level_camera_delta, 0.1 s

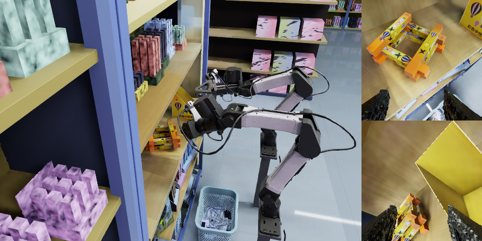R 81 636 1282, -99 11 -4, 6 79 61, 56. L 27 639 963, -53 56 64, 77 0 64, 56. Camera 783, 0 53 85, 100 0 0

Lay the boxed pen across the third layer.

R500500500500500500501 L503492500501500501501
